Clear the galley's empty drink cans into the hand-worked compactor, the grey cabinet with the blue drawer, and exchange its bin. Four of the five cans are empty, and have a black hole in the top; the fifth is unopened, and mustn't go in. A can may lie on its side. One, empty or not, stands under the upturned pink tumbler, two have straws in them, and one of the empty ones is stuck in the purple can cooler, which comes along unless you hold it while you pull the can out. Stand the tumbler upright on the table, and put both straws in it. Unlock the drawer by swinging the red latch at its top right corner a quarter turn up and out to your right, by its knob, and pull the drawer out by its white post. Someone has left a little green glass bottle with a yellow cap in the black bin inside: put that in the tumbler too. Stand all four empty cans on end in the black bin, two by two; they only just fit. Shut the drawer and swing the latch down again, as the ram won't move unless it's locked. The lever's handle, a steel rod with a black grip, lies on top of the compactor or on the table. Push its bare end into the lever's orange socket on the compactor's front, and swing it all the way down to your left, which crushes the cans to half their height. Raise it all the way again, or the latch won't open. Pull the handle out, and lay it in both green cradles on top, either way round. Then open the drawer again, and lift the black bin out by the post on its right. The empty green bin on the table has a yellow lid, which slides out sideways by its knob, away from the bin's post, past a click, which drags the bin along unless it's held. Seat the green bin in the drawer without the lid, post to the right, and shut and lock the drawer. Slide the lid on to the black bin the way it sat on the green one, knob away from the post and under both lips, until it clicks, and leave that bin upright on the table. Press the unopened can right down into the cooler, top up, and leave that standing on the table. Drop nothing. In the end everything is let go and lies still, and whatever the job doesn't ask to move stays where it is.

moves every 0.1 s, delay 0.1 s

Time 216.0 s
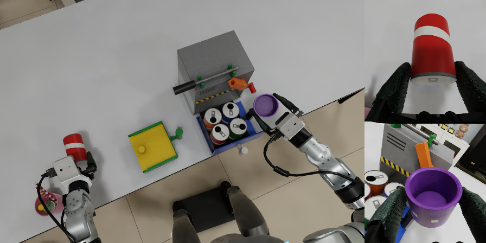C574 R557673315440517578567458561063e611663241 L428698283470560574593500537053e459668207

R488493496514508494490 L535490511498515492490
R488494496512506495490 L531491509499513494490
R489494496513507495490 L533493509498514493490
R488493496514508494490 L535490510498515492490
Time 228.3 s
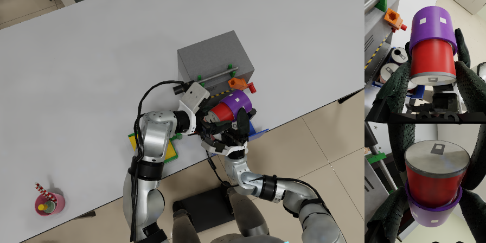C574 R534658309487437577540426446063e577681254 L527661301581553527553455428053e482643248

R499498499 L502501499
R499498499 L502501499
R499499499 L502501499
R499499499 L502501499
R499499499500500501514 L502501499
R499499499500500501511 L502501500
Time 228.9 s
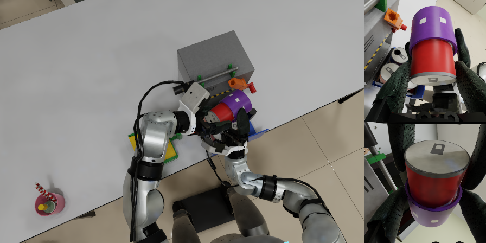C574 R534658309487437576541426446064e577681254 L527661301581553527553455428053e482643248

R500499500500500500509 L502501499
R506503505499503498500
R505504504498503499500 L497501500
R504503503 L498500500
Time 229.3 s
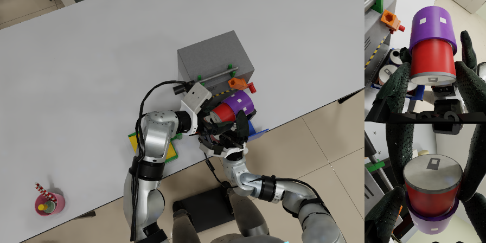C574 R532656307485435575543428446073e577681254 L528661301581552526552456427053e482643248

R503503503
R502503502 L489499493
R501502501 L479498486
L473498480501501502490
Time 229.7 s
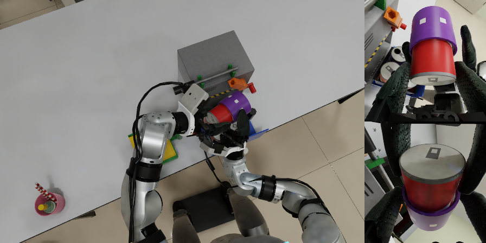C574 R533657308487436576542427446073e577681254 L525661299581553527553455428053e480643247

L474498478501503503490
L473502483504504509490
L472507488506505515490
R506505496495497502500 L471511494509505520490
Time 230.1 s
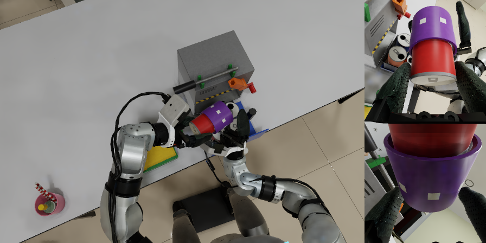C574 R533657308487437576542427447073e578681253 L514661293578557527555461426053e471644241

R510510493490494504500 L471510497510504521490
R512511491487491506500 L471511498510504521490
R510510490487490507500 L470510499510504521490
R510510489486489508500 L468510499510504521490
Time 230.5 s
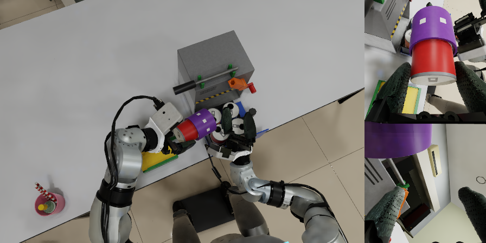C574 R537662306484446583547422458073e583682250 L504665291564571529557482420053e467641237

R510510489486489508500 L467509499510504521490
R510510489486490508500 L466509498510504522490
R509510489486490508500 L465508498510505522490
R509511489486490508500 L463509498509505522490
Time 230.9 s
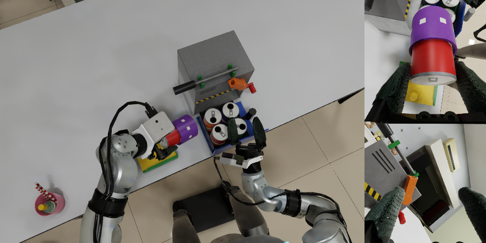C574 R542667303478460589556420478073e592681244 L492669289547582534555504416053e463640232

R510511489486490508500 L462508498508505522490
R510511489485490508500 L461509497507505522490
R509511489485490508500 L460509497507506523490
R509511488486490508500 L459509496506506523490
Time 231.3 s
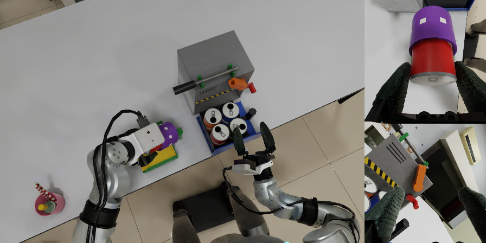C574 R547672299471475593563423499073e600678239 L479673287528588538545523414053e460639226

R509512488486490508500 L458510495505506523490
R504506492491493506500 L471507498503504515490
R504506492490493506500 L471507498502504515490
R506510490488492506500 L466509497502505517490
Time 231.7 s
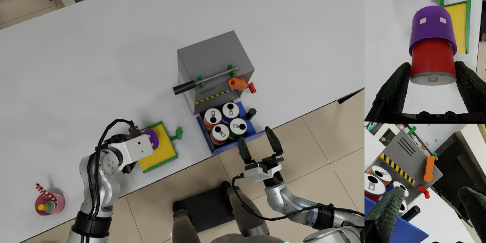C574 R550676296464487592567428516073e607672234 L467676284511591540531535412053e458639221

R505509491490494505500 L468507497502503514490
R504508491491494506500 L467508497501504515490
R506511490488493506500 L464509496500505517490
R506510492490494505500 L469507497500503514490
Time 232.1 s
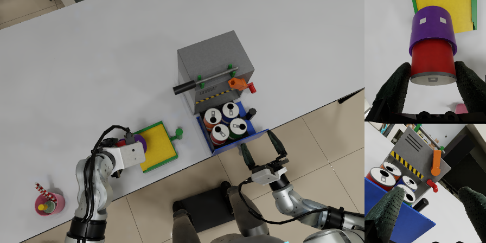C574 R552680293458496591569434530073e611668232 L458680282499592539518539410053e457640219

R505509494490494505500 L468508496499504514490
R506512493488493506500 L464510496498506516490
R505510494490495504500 L469508496498504513490
R504510495489495505500 L469509495497504514490
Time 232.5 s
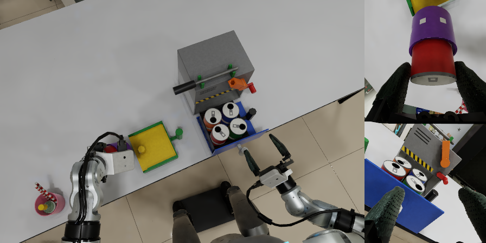C574 R555684291451505587569442543073e614662230 L448684280486592536505537407053e456641217

R505513495487494506500 L465512494495506516490
R507516495484493507500 L459515492492507518490
R506516496483493507500 L458516491491508518490
R505515498484494507500 L460516491490508518490
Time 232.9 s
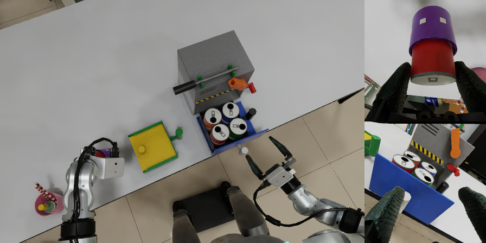C574 R556689289443515581569454556073e616658230 L437688277473591531490529405053e456642218

R505515499484494508500 L460517489489508518490
R505515500484494508500 L461517489489507518490
R505513501485495507500 L463515489490506517490
R504509502489497505500 L471511491492504513490
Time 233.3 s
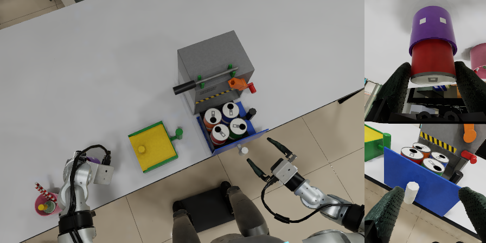C574 R557694288435525572566472569073e616656231 L426694274459588523475513404053e457644221

R503508502490498504500 L477511493494503510490
R502508502491497504500 L481513494496502507490
R502508502491498503500 L483513494497501507490
R503507501493498503500 L485510495498500506490
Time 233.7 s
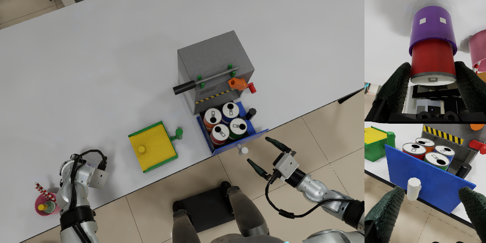C574 R557696289431529566565483574073e616656233 L420699273452585520468504405053e458646224

R503506500494499502500 L487506496498500505490
R503506501494499502500 L489505497499499504490
R502506501493498503500 L491507496499498503490
R503507502492498503500 L493508497500498503490
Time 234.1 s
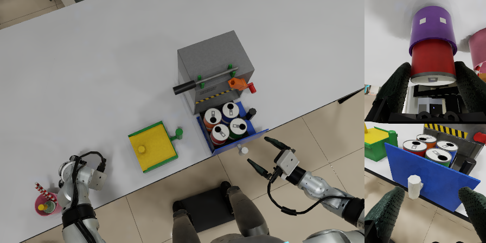C574 R557698290428531562563490577073e616656234 L418702272450584519466501406053e459647225

R503508502492498503500 L492507498501498503490
R503507502493499502500 L493507497
R503505501495500501500 L495507496
R503504500 L496507496
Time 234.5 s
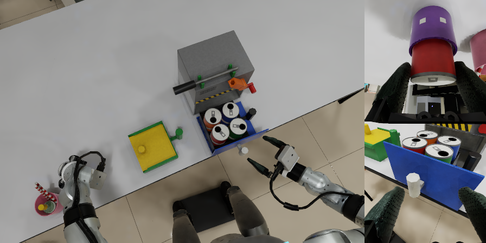C574 R557700290426533558561498579073e615657235 L417702273448583519468502405053e459648225

R502502500 L497507496
R502501500 L497507495
R502501500 L497507495
R502501500 L497507495
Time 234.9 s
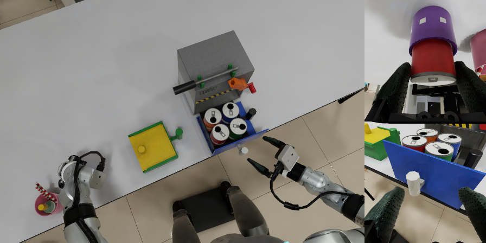C574 R557701290426534558561499579073e615657235 L417702273448583520468502405053e459648225

L497507495
L497507495
L497507496
L497507495
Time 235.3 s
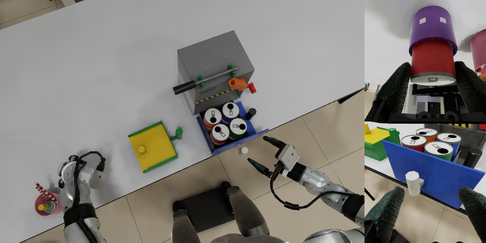C574 R558701290426534558561500579073e615657235 L417702273448583520468502405053e459648225

L497507495
L497507495
L497507495
R500500500500500500460 L499503497499500500523
R500500500500500500460 L501498499500500500523
R500500500500500500475 L500498498500500501518
R500500500500500500494 L497498499
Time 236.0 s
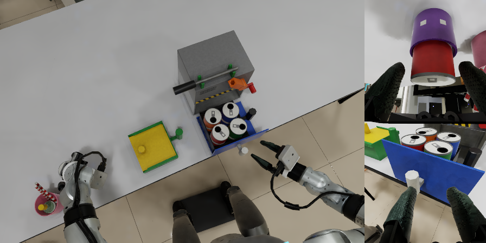C574 R558701290426534558561500579037e615657235 L418702273449583520467502406072e459648225

R498500506 L504486497
R495500512 L511474493
R493500517 L518467492
R495502511 L515479496
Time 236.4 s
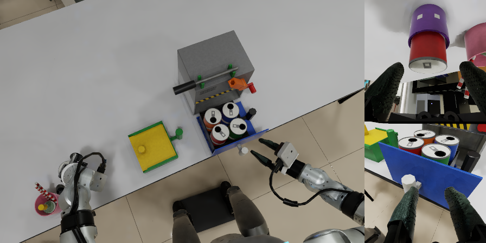C574 R557700293426534558561499579034e615658237 L420696271447583520468502405074e457645221

R495502514 L521485501504498497500
R492502520 L528486504507496495500
R493500518 L522488504507497496500
R492500522 L525492508509496494500
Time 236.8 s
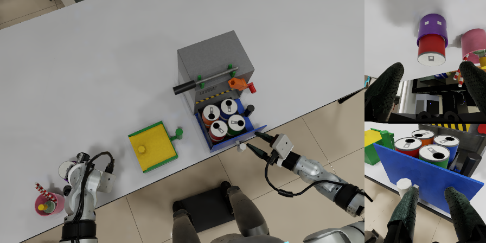C574 R554701298426534557561500579034e613660241 L428690271450584522469507405074e456642216

R489500529 L530495511511494492500
R489500531 L530496511512494492500
R490501532 L532497510512494492500
R489501534 L534496511513493491500
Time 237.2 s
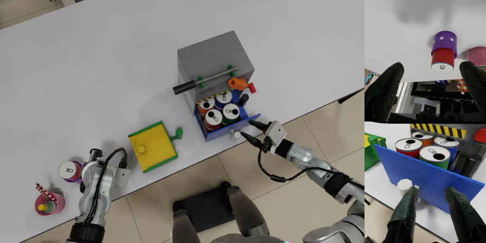C574 R550701308425534557561500580034e608664247 L439688274456585529475520405074e456642215

R490501531 L529496510511494492500
R490501531 L529496511512493490500
R489500535 L531496511512491488500
R491500528 L523497509510493491500
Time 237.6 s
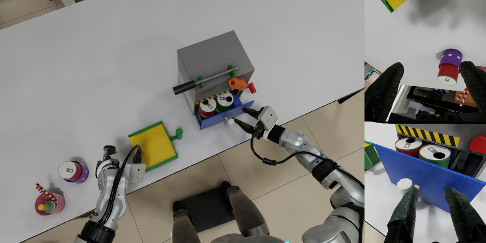C574 R546701319425534557561501579034e602667254 L451687277464586537485534407074e456643216

R495500521 L521496509510492490500
R495499518 L524496510511490487500
R493497518 L527495511511489484500
R494496515 L524494510511488483500
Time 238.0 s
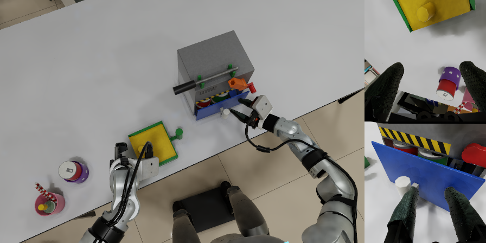C574 R544702326426535557561501579034e595668259 L461686279474586543499544410074e456644218

R494496512 L520494508510488483500
R494495511 L519494508509488482500
R493494510 L516493508509489482500
R493494510 L513493507509489481500
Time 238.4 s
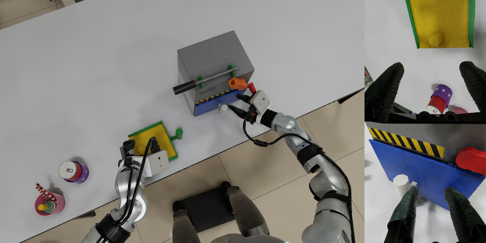C574 R543703329426536557561502579034e591668262 L470685282487587548521550416074e457647220

R494493508 L510491506509490481500
R494493506503500501500 L510489506509492481500
R499486504504505501500 L508487506509493480500
R504481502504509501500 L506486505509494480500
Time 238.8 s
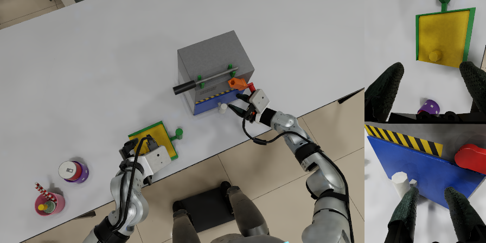C574 R543704330427537557562501578034e591668262 L475684282503584554541548423074e457650219

R505477499503511503500 L504485505510494480500
R504477497503511503500 L502484505510495480500e499517488
R506477497503511503500 L501483504510495480500e500518487
R507476498503511502500 L500481504511496480500
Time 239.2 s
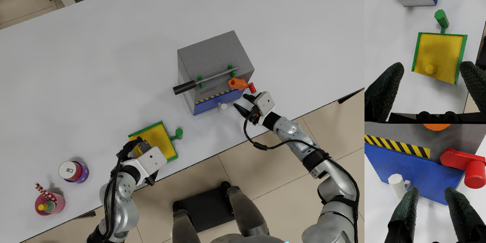C574 R548700329436536568573500569034e597668258 L479681283521576561556541428074e456655215

R507477498503511502500 L500480504511496480500
R508478498503511502500 L499481504511497480500
R508478498503512503500 L498482503510497480500
R509478498503512502500 L498482502510497480500
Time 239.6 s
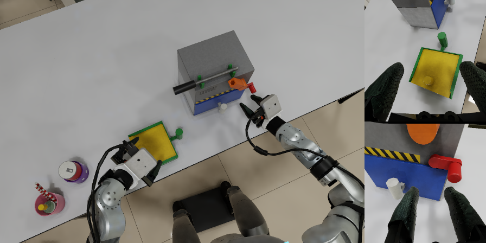C574 R552695327446535577582499557034e602667254 L481675283538562569567533434074e457661210

R509478498503512502500 L498482501510497480500
R510479499503512502500 L497483500510498480500
R507482505503511502500 L496483500510498480500
R504485512503510501500 L496484499509498480500
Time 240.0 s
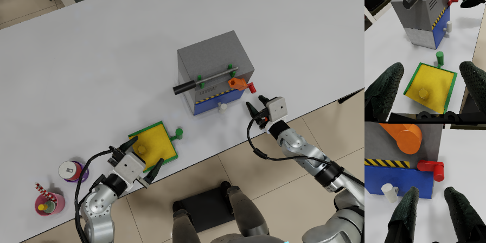C574 R557691326458533585590500544034e604666252 L482670283551543575575521437074e458667207

R499491515502506501500 L497486498508498481500
R496495515502503501500 L496489498507499484500
R497498513 L496491499505499487500
R497498509 L496496499503499492500
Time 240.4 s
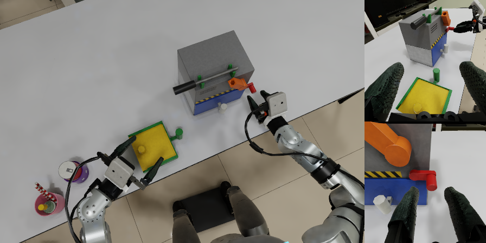C574 R557690330465532588593500537034e602667253 L482664283558523578578511439074e461672206

R496496508 L497498499502499493500
R494495509 L497499498502499492500
R493495510 L498498498502499491500
R494496510 L498498498502499491500
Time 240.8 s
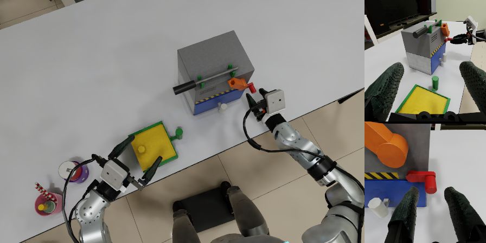C574 R557691332465532588593500537034e600668255 L481662283560513579579506439074e462674206

R495495508 L498499499501499493500
R496494506 L497502499500499496500
R496493504 L497504499
R495492503 L498505499
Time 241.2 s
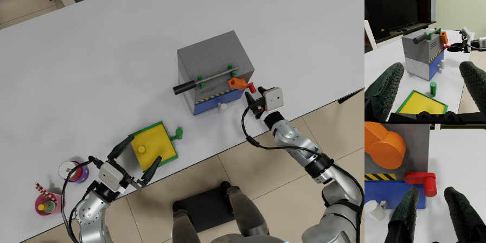C574 R557692334466533588593500536034e599668256 L481660282561506579579502439074e463676206

R495491503503499500500 L498506499
R495491503 L498506500
R496493502 L499504500
R498496501 L499502500
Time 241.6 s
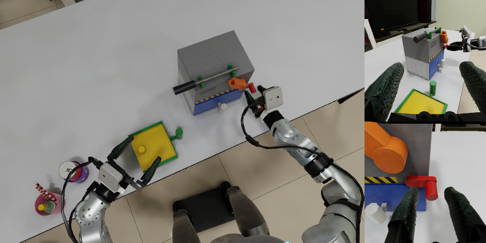C574 R556691334465532588593499537034e599668256 L481661282560506580580501440074e463676205

R499498501
R499498501
hold
hold
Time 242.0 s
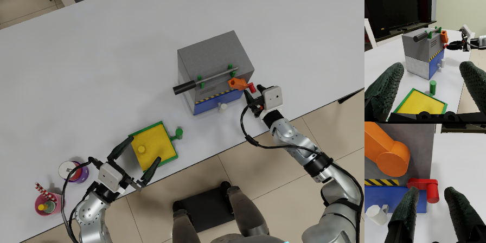C574 R555690335465531588593499537034e598668257 L481661282560507580580501440074e463676205

hold
R500500500500500500466
R500500500500500500466
R500500500500500500481
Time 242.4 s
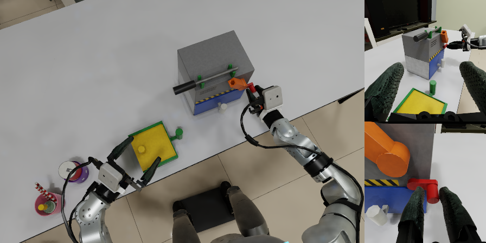C574 R555690335465531588593499537017e598668257 L481661282560507580580501440074e463676205

R500500500500499500485
R500500500500499500485
R500500500500500500485
R499505499
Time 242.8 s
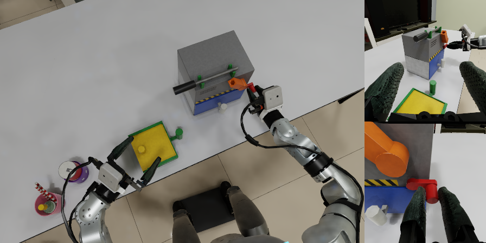C574 R555690335465531588593499537016e598668257 L481661282560507580580501440074e463676205

R498511499500500501490
R495514498
R493514497
R491511496
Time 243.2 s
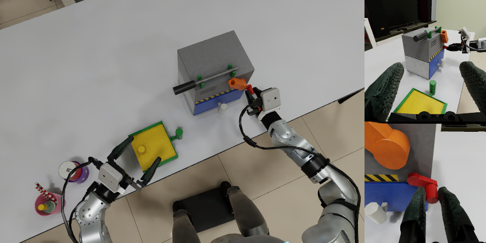C574 R554693334465531588593500537015e597670256 L481661282560507580580501440074e463676205

R491508496
R492506496
R494504497
R494503497
